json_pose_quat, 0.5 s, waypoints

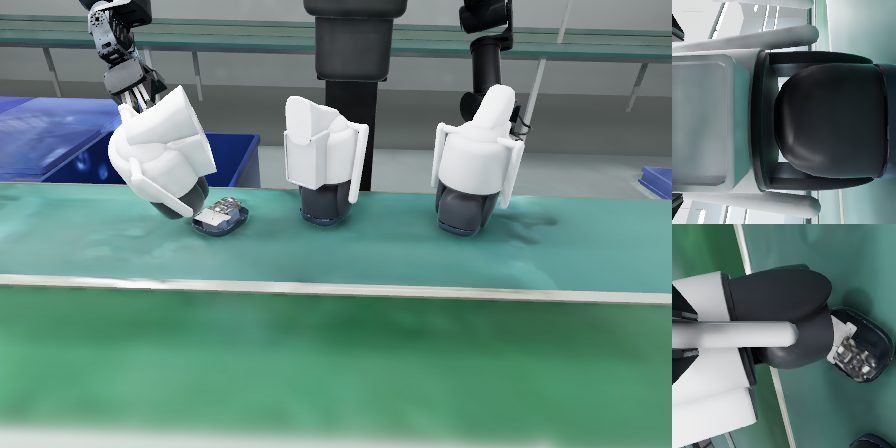R 281 -402 232, 60 42 -68, -16 90 41, 20. L 180 292 171, 86 -51 -1, 51 86 -3, 101. Camera 1089 -19 512, -85 -1 -52, -2 100 2
{"right": {"position": [0.281, -0.402, 0.232], "rotation": [0.326, -0.007, 0.918, 0.226], "gripper": 0.020}, "left": {"position": [0.180, 0.292, 0.171], "rotation": [0.676, 0.177, 0.688, -0.195], "gripper": 0.101}}

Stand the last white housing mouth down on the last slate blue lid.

{"right": {"position": [0.235, -0.370, 0.213], "rotation": [0.452, -0.098, 0.826, 0.324], "gripper": 0.000}, "left": {"rotation": [0.676, 0.177, 0.689, -0.195], "gripper": 0.100}}
